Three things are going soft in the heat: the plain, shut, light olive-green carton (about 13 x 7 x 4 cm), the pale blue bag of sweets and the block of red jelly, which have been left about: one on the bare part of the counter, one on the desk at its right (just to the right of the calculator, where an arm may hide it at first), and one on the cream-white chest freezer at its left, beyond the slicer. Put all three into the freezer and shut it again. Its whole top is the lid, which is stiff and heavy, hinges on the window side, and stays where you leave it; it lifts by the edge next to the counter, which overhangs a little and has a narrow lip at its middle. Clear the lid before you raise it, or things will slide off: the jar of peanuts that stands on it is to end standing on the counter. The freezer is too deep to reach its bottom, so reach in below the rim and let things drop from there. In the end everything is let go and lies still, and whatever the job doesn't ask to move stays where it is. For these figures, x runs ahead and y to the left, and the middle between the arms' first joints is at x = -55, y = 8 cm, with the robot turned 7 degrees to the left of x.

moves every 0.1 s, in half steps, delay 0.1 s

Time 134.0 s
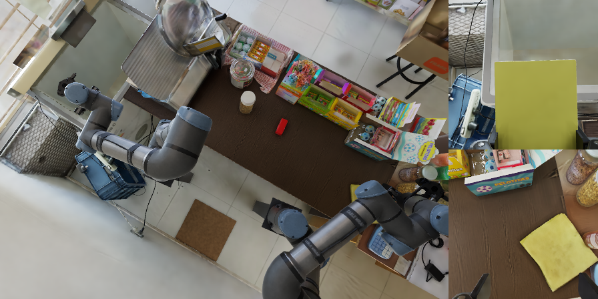C580 R666749248517597520576500435087 L341783357465591523554500584068

L354662600510508513490
L369674605508510510490
L379680608506512509490
L389686610504512505490
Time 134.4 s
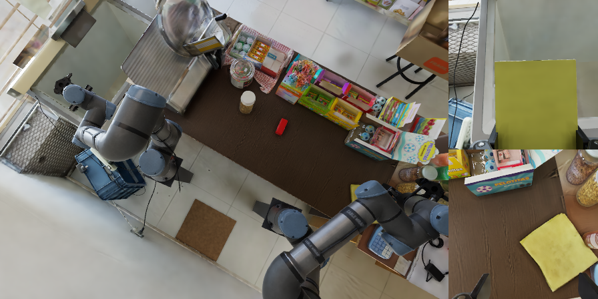C580 R666749248517597520576500435087 L323802369460588527557500582068

L397692611503512503490
L406696612501512502490
L411700612500512500490
L415702611500512500490
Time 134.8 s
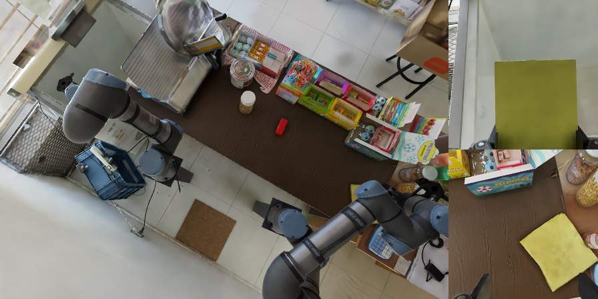C580 R666749248517597520576500435087 L310824382461587530561500579068

L418704609499512498490
L418704608499510498490
L418704608499510498490
L420688598499508498490
